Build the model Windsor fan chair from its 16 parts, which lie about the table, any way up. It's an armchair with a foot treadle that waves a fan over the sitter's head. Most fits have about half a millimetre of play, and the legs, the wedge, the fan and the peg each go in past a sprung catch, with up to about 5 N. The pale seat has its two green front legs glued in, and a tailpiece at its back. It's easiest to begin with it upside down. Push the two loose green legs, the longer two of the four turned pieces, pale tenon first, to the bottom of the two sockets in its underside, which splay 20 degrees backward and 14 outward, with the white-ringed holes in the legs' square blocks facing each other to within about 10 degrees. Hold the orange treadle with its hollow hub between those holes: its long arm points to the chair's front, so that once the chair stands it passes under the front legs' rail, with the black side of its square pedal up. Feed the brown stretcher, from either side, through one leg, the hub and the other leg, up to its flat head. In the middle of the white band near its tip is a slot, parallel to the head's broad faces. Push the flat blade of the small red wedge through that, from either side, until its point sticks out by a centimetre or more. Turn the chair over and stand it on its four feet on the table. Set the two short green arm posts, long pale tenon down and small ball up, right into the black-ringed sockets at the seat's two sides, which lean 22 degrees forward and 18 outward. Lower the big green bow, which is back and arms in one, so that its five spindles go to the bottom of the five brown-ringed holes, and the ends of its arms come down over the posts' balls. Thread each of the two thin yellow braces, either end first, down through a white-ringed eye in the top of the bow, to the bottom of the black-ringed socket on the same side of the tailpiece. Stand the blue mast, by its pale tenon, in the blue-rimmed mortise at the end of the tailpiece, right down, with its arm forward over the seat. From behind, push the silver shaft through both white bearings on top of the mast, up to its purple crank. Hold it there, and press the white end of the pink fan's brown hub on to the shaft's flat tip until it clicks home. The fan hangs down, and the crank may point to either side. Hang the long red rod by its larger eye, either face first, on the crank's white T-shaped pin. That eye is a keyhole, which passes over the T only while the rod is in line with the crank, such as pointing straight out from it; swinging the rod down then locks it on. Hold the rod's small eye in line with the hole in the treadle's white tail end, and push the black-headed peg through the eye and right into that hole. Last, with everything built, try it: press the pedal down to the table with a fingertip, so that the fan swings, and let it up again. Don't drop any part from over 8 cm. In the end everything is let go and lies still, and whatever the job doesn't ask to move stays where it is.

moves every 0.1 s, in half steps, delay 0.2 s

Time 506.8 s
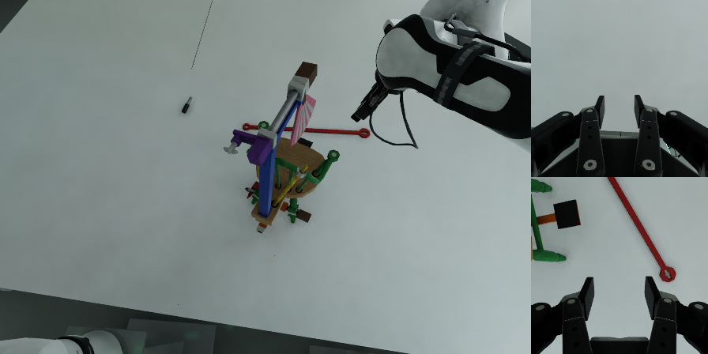C563 R564644368478597511559504581053e592555244 L364612343501600498600499492039e396545230

R519572546495460483500 L487518496504506499500
R516558538496466486500 L493514495504506499500
R513564543494464487500 L495514493502508500500
R513570544494460485500 L495514493502508500500
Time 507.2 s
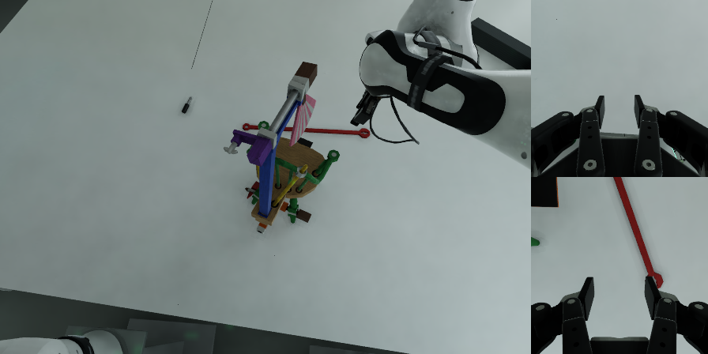C563 R567656374487599507542499591053e590562254 L360614344499600499600501493039e396545232

R512558539494466487500 L497514492502506500500
R508562539494468489500 L497514492
R506558538493470491500 L501510494
R505554534493472491500 L503504493
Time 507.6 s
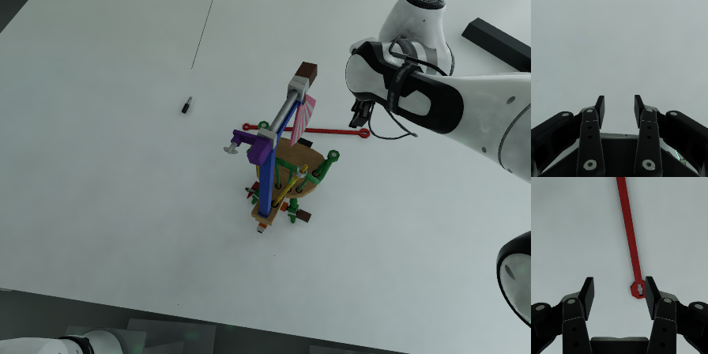C563 R568666379494600504526498597053e588570261 L359615344499600499600501491039e396545231

R506540527493478495500 L505498495
R505534521495484497500 L507494495
R506530513496488499500 L506494497
R506526509496490499500 L504496497
